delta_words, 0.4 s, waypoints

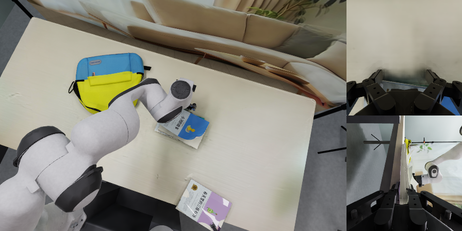R 176 997 -257, -52 1 86, -1 -100 1, 12. L 40 992 297, 4 99 13, 95 0 -32, 85. Camera 1003, 0 97 24, 100 0 0

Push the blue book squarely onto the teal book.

R left 2 up 3 near 1 tipleft 1 close 11 L left 6 up 3 near 7 tipnear 1
